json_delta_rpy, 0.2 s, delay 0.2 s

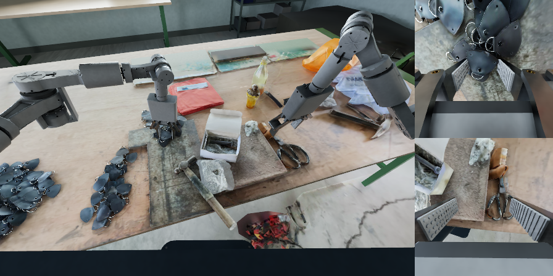R 482 -266 154, 16 7 -98, 38 -93 0, 81. L 563 173 39, 0 11 -99, -6 -99 -11, 52. Base. Head 0 50. Camera 61 0 621, 64 0 -77, -1 -100 0

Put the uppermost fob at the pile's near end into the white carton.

{"left": {"position": {"x": -10.9, "y": -36.4, "z": 25.8}, "rotation": {"roll": -0.6, "pitch": -0.8, "yaw": -2.9}, "grip": 0.59}}
